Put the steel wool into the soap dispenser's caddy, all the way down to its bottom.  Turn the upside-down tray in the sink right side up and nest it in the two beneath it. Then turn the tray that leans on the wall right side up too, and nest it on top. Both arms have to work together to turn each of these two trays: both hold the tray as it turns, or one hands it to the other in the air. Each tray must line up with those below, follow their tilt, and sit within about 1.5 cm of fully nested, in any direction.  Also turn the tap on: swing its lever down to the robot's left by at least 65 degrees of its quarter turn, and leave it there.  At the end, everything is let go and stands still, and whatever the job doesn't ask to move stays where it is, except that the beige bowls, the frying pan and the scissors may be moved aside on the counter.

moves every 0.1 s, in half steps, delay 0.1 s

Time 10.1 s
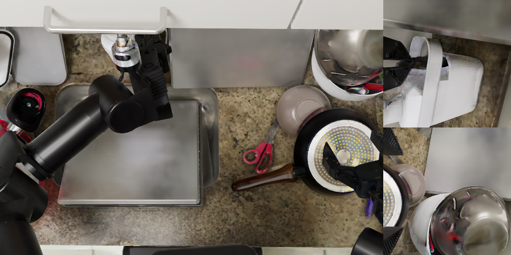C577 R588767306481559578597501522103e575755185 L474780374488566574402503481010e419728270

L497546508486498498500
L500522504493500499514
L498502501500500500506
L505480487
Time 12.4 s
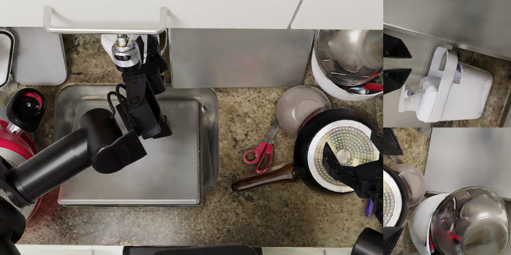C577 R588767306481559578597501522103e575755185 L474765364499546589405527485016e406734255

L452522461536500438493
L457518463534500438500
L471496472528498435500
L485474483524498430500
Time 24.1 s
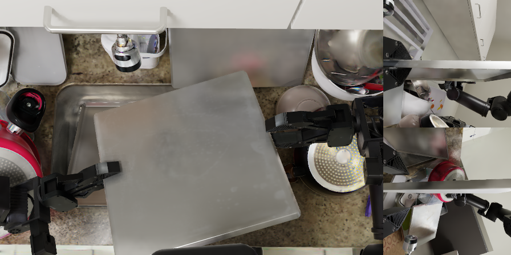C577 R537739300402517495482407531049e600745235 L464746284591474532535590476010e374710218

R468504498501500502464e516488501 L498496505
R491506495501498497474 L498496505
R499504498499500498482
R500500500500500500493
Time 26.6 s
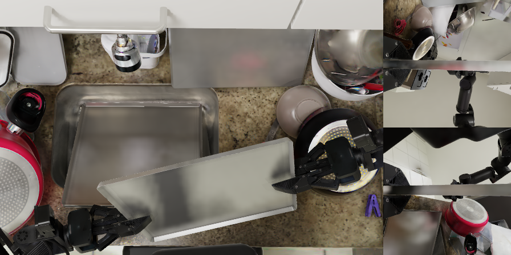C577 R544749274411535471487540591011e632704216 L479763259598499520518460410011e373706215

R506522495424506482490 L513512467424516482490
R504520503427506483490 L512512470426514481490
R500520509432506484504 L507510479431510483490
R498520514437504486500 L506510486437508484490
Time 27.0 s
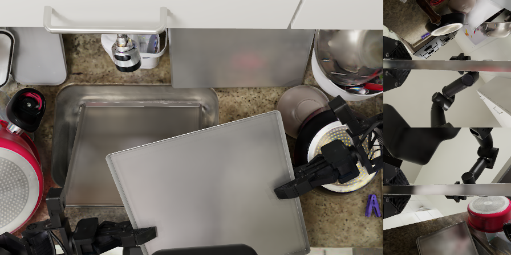C577 R546755271414527457500585553011e627714227 L481767252599494511501415447011e373704216

R496516515454502489490 L505508491454504489490
R494510514469502491490 L501506493469502491490
R496504511485502496535 L502502495484502495490
R498500505497500499535e501490511 L503500496
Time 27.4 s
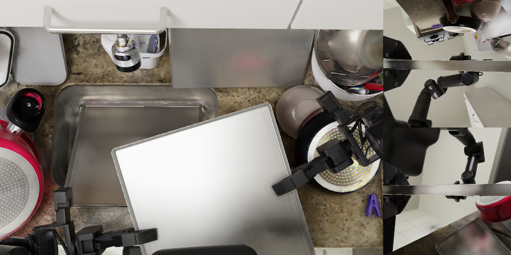C577 R546758273415519452507597525013e622719237 L482768251599490512493403476011e373706216

R501500502500500500529e504488504
R504504503499500498512
hold
hold
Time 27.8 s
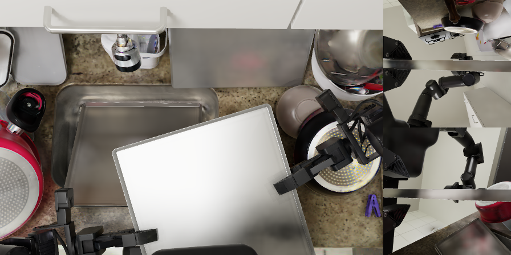C577 R546758273415518451507597524043e622718238 L482769251599490511493403477011e373706216

hold
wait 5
R527494514
R553488530
R578484544502504499500 L495504503496484502490
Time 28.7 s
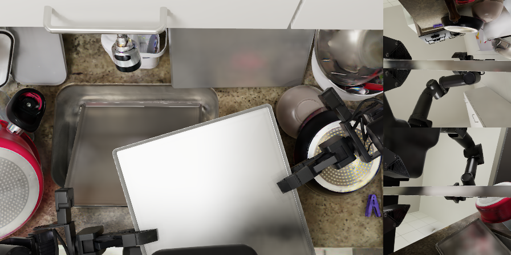C577 R549757275415518451507597523043e622716239 L482768251599490511493403477011e373706216

R587482551 L490508507492466502490
R581488542501514497500 L483518502485452501490
R580488536500524496500e521450492 L482520500482446500490
R550492520501516497500 L485520496480444501490
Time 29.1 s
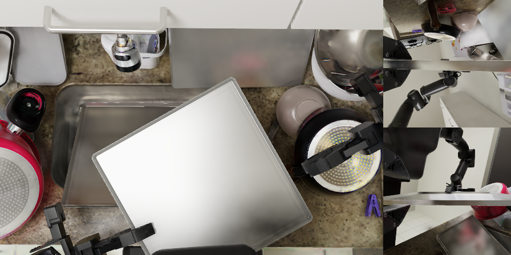C577 R564754283411517457508597523043e625707242 L479770254592491539499402479011e373707212

R515500504 L487518495480444501490
R500500500 L487522500476446501490
L486524503473446500490
L485524510473448500490
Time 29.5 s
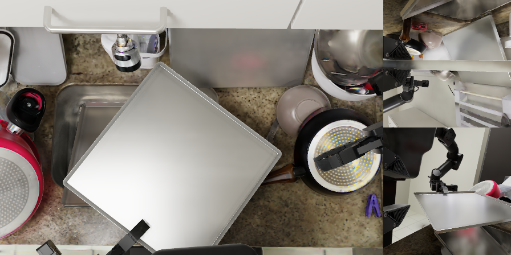C577 R568754285410518461510597523043e626704240 L475774257568501573507400494011e377714204

Re502486504 L487528513469450500490
Re503484505 L485532519467452501490
L485534523465454502490
L490536534467462501490
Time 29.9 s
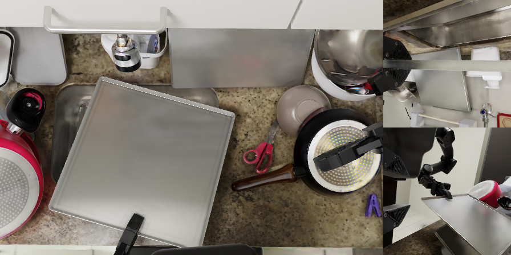C577 R568754285410518461510597523043e626703241 L470781261537521590507402520011e384725193

L493540546469468500490
L496544564473478500490
L500546578479488499490e533542513
L500538573485494501490e523530515
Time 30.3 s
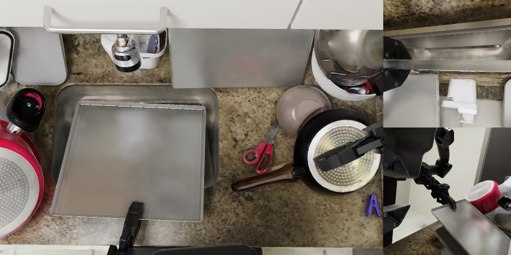C577 R568754285410518461509597523043e626703241 L469791268520543588502410543011e392735190

L496534560487494502490
Re500488504 L499518534494498501490
Re500488504 L499500516
L497498504
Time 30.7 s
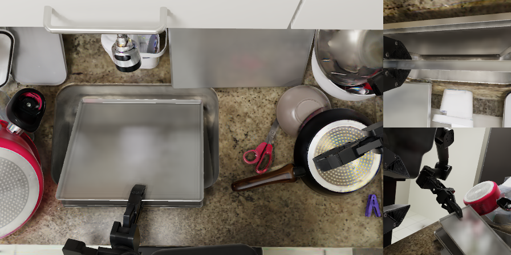C577 R568754285410518461509597523043e626701241 L470798279517551584500415552011e396740193

L496500502
hold
hold
hold
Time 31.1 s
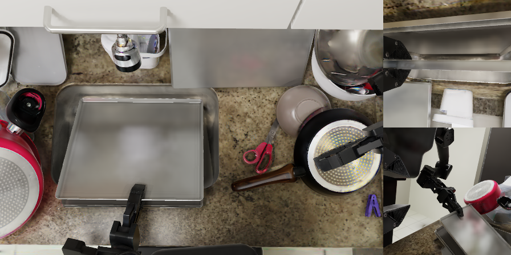C577 R568754285410518461510597523043e626701242 L469798279517551584500415552011e396740193

hold
hold
hold
hold
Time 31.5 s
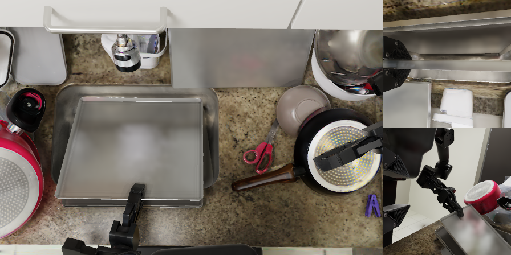C577 R568754285410518461509597523043e626701242 L469798279517551584501414552011e396740193

L502512504498500501490
L504524507496498502490
L504526512496498502490
L504522512
L503516510498500501490
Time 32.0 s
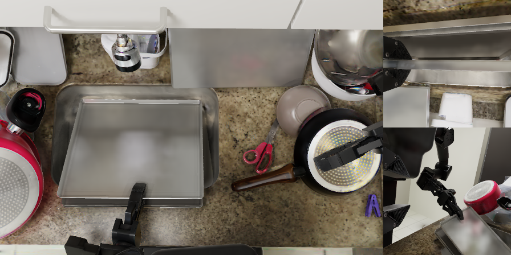C577 R568754285410518461509597523043e626701242 L470802280516553583502415553011e397741194

L501510506
L502502508500500500514
L502496508
L501492506500500500515
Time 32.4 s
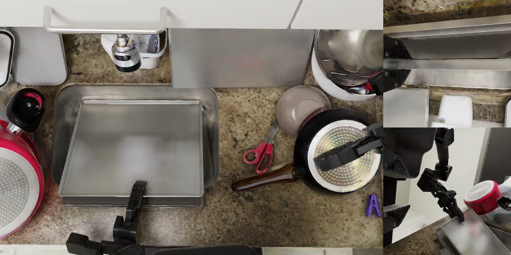C577 R568754285410518461509597523043e626701242 L470803282516553583502415553016e398742195

L501492502497500499508
L498494487
L497496472
L496502460e497488472
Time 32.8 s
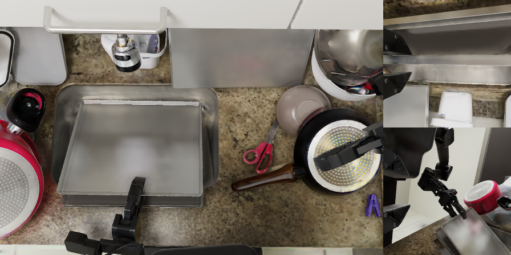C577 R568754285410518461509597523043e626701242 L469801282516552584502415553027e397741195

L497504457e497486468
L496506455
L496504455
L493496450
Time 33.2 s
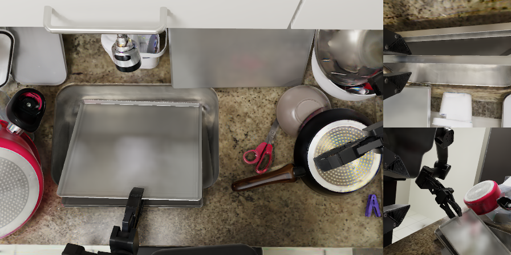C577 R568754285410518461509597523043e626701242 L469800276516552584502415553027e396739190

L493490445
L494488447
L493486450
L497494466e497482477
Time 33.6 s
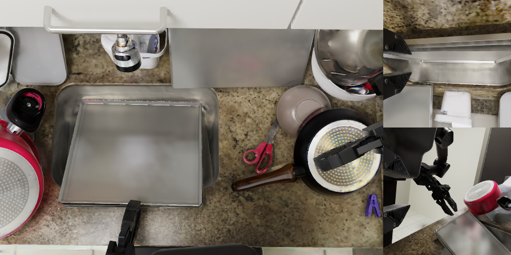C577 R568754285410518461509597523043e626701242 L467796267516552584502415552028e394735186

L499506480e501492484
L499510489
L501510493
L501508493
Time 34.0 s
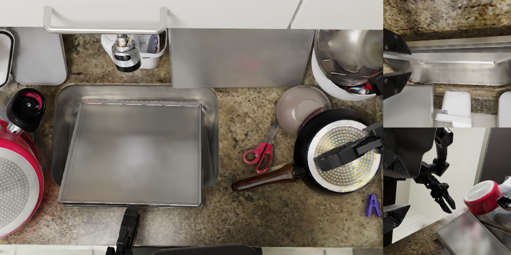C577 R568754285410518461509597523043e626701242 L467795265516552584502415553028e394733184

L501508493
L499506494
L500504496
hold
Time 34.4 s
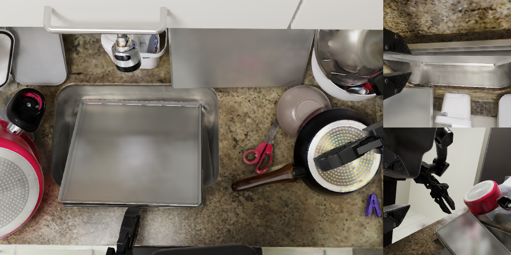C577 R568754285410518461509597523043e626701242 L467796264516553583502416554028e393733184

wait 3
L495474531511512517506
L493448562523526533506
L491436594533536544512
L495432612536542551509
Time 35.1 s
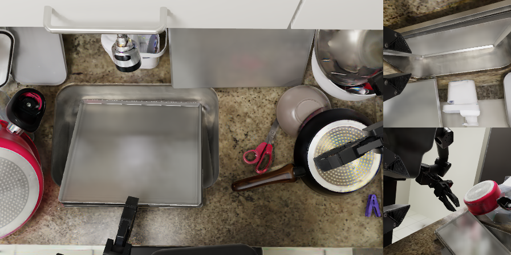C577 R568754285410518461509597523043e626701242 L466789272519548586522413544033e391732189

L505446632543540546512
L517462639544536539508
L526472643543534537512e499512561
L530472648544534534508e508520561
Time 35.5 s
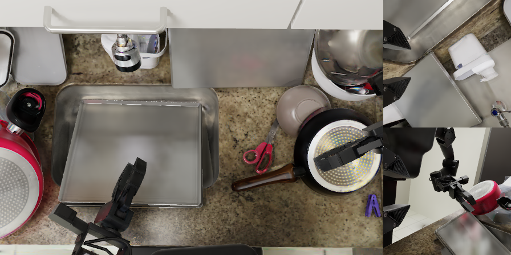C577 R568754285410518461509597523043e626701242 L470780296533532589556418508046e386731204

L530476648543532532512
L531476650541532533508
L532472651543532532512
L530470652543532532508
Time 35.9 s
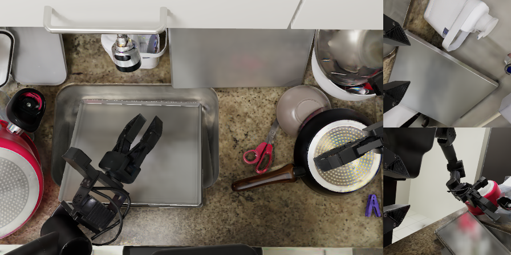C577 R568754285410518461509597523043e626701242 L479778323551516585571436470058e389735218

L532474651543532532512
L533470653543532532508e567530601
L527474632533526526509e567522590
L518474609527518518506
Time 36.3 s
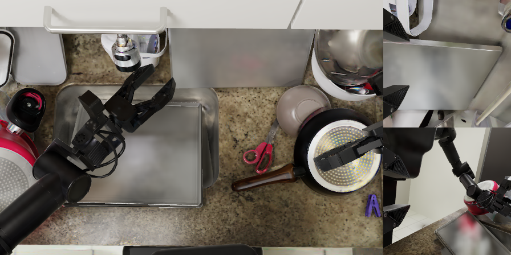C577 R568754285410518461509597523043e626701242 L486776347567508573571464439069e398740235

L511486559516508510500
L503490525
hold
hold
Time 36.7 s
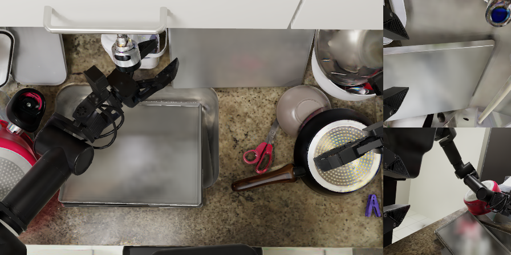C577 R568754285410518461509597523043e626701242 L488773361572505569568478430074e406742245

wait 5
L517500521
L533500544
L548496552
L552496550
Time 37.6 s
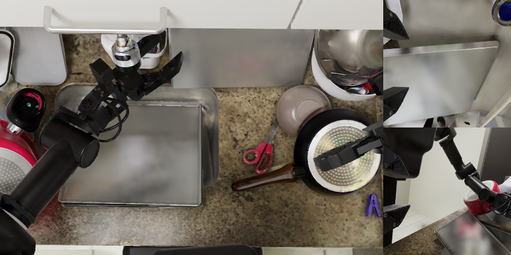C577 R568754285410518461509597523043e626701242 L492774366572506569569478431074e411743249

L546498540
L536496533
L519496515499502498460
L507496501499502498460
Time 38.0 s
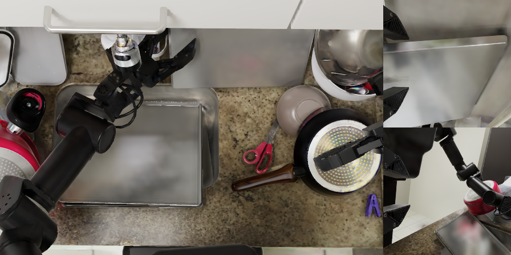C577 R568754285410518461509597523043e626701242 L500773374572505569568478430071e420743255

L497500495499500498460
L496502493499500498460
L493498477500500496460
L490492462500502491460
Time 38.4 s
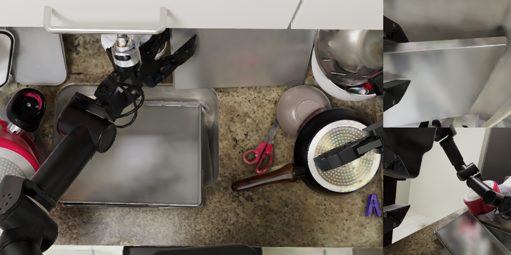C577 R568754285410518461509597523043e626701242 L501773372573504568567476430052e419743254

L483488435501504484460
L477482413503504479460
L474486401503504479460
L473486400503506479465e466520418
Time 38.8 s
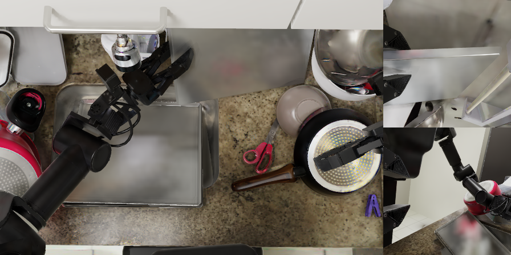C577 R568754285410518461509597523043e626701242 L499769361575495566562471427036e414745247

L471484401502506477471e473518418
L468484404501502475476
L472484402502504477481
L474482401502504477486
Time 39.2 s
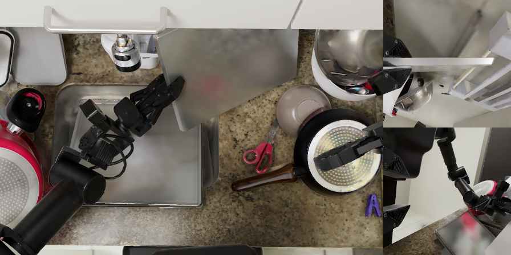C577 R568754285410518461509597523043e626701242 L495764340576480562552463423016e408749232

L474486421500502482490
L484488432501504484490
L490490462500502491490
L496496488
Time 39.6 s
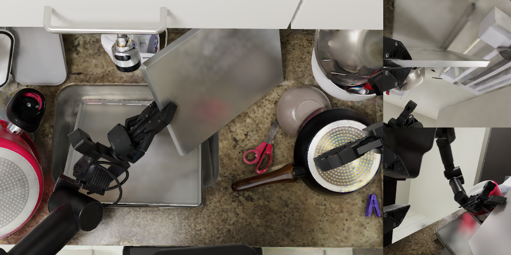C577 R568754285410518461509597523043e626701242 L490761323574469559544457421010e404749221

L497496499
L498496501
L498496501
L498496501
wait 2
R493490508517494503500 L476488469
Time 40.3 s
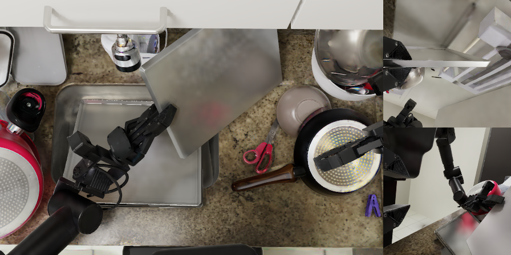C577 R568754285410518461509597523043e626701242 L490761322574469559544456422010e403748220

R486480516533488504500 L452480439496500497491
R478468522546482507508 L432480411494500496491
R475464526555478508508 L425478394494500496491
R474462528558478509510 L436462389498512496491
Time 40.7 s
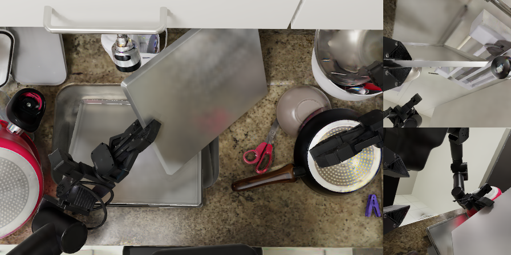C577 R565750288413526458502588548047e627699241 L480756310573468560544454423010e393740212

R474462528555478508506 L451452388502524495491
R476464528555478508508 L470430394510538488491e449422492
R474464528558478509506 L485418398515550486491e459432507
R466476517548482507500 L492424417516544488491
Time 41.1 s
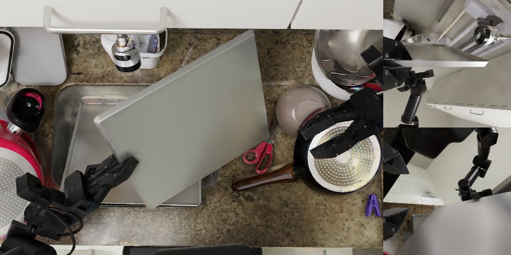C577 R560742294418538458487560579056e627697241 L471744287581460542522455414010e381724207

R459486507538486506500 L495440436513536491491
R443512484520492504492 L499468467506520495491
R431534465504496500492 L499490494
R436538460498498501472
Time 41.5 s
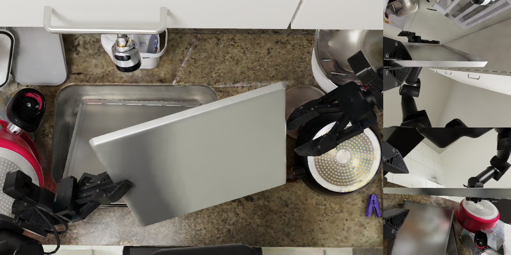C577 R552741296419545462480540589057e628697240 L470734276586453521501461408010e377716210

R446530467498498501476
R470518479497498499463
R488506488498498501473
R496502496498500501481
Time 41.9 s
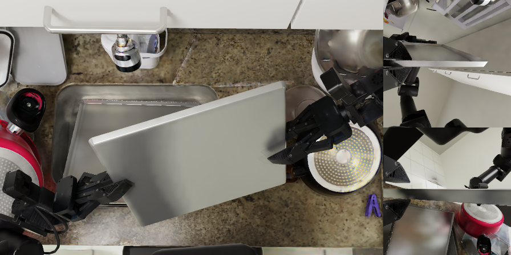C577 R541747290420545461479540589021e628699240 L470734277585453521501461408010e377716210

R498502496498500501492
hold
hold
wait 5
R496504502512498507490 L502492495509498509491
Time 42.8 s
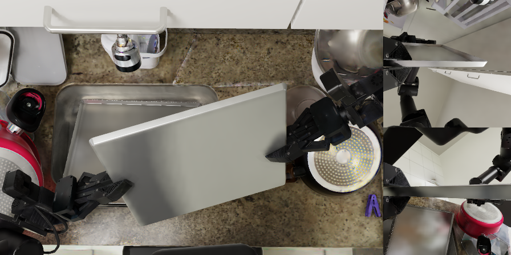C577 R541747290420544460479541589011e628699239 L470734277585452521501461408010e376716210

R493508504522498514490 L502484490520496517491
R487516506538500523504 L504478480537494529491
R483522511551500531500 L504476476549494536491
R480522514560502535500 L505482473558494541491
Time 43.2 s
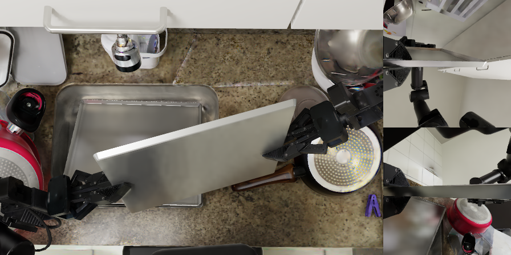C577 R539749291414541469474516595011e629701236 L470729275591462516510483402010e374709213

R478522518565504537500 L504488476565494541491
R477516520566506534490 L498500483567494536491
R479512526566508530490 L496510488570494533490
R483502533569508526504 L494518496573494526490
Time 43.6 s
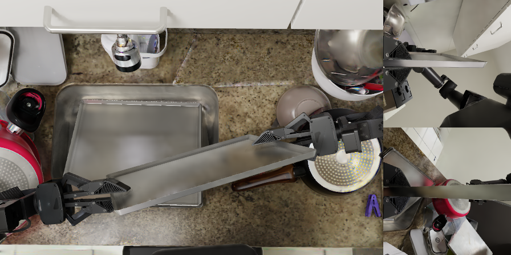C577 R534752296405529490479462590011e627709235 L471726269598482507513536407011e372698218

R483496537572508525500e466570512 L491522500576496523490
R485488543574508524500e458574514 L489530510579494515490
R489482546573508522500 L487534515581496511490
R493476544569506517500 L490538521573498508490
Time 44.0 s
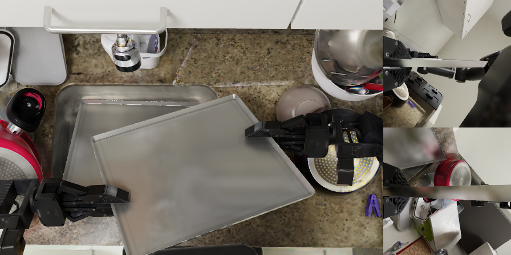C577 R531753302401516504490422562011e621720237 L470732267600494502506577436011e372696220

R495470545565504515500 L491540522569498508490e518590460
R498472537548504512500 L495530521550496502490e522592458
R499474530534504510500 L498520519535496498490
R502484517518504505535 L499506512517498498490
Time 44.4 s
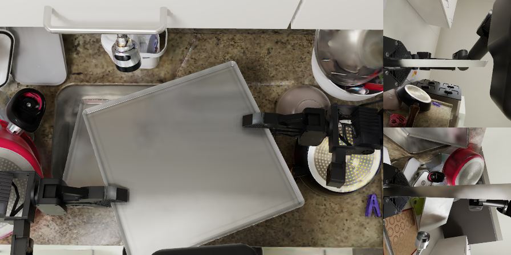C577 R529750308401504509498402522011e611732241 L468741269600500500500598478011e374710215

R503486510506502504535 L500494509
R502498504500500500527 L500496504
R502502504499502498511 L499496503
R502502504 L498496501
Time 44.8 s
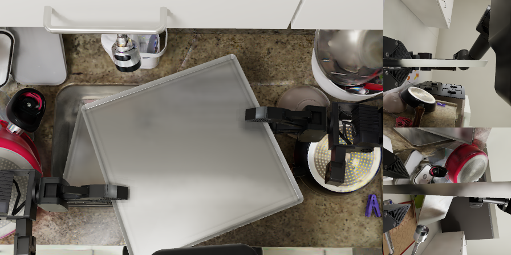C577 R529747310401500511502401514042e608734241 L469743270600500500500599486011e376714213

R503504501 L498496501
hold
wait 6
R536500496
R574500492
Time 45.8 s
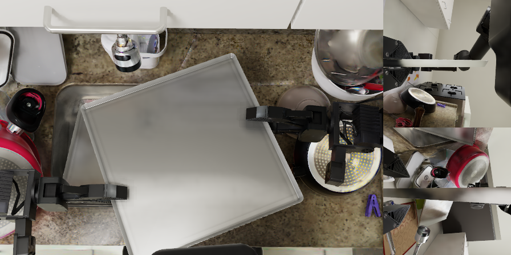C577 R531748310401501511501401514044e610733241 L468742270600499501501599486011e376715212

R607490487 L501518493505482497490
R621484474 L503536483511464495490e528536377
R601482461 L503554465509450491490e573564317
R575476454e548436467 L501564457510442488490
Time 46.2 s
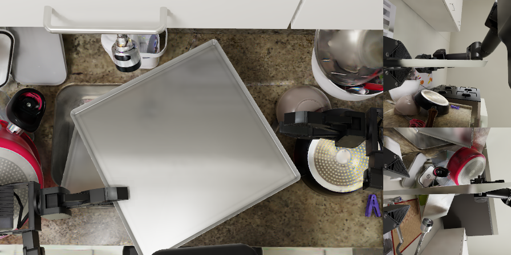C577 R551745306401499512502401514044e619721239 L468747269599497517504600494011e381719198

R537488471 L503560470508438489490
R508504489 L505556478502440495490
R498506496 L506558486490444503490
R499504498e508478503 L510562493481446507490
